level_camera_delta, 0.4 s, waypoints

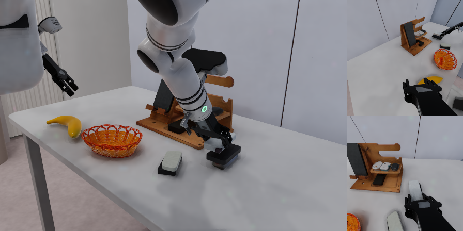R 104 303 627, 37 77 52, 81 0 -58, 47. L -338 252 912, 57 82 7, 12 0 -99, 61. Camera 371, 0 35 94, 100 0 0

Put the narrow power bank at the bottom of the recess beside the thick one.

R436500560500509499485 L500500500500500500501
